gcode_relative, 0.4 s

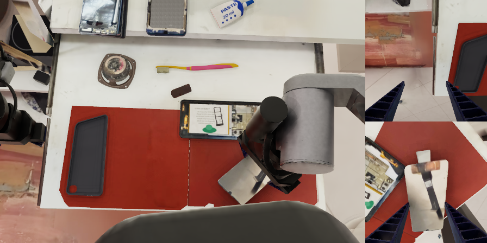R 247 -170 40, 0 0 -100, -83 -55 0, 66. L 339 282 77, 0 0 -100, -14 -99 0, 78. Camera 140 -8 833, 26 -3 -96, -11 -99 0

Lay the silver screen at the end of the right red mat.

T1 G91 G1 X1.8 Y-16.1 Z-0.2 A-0.2 B0.1 C16.1 S53.7
T2 G91 G1 X0.0 Y0.0 Z0.0 A0.0 B0.0 C0.0 S78.8
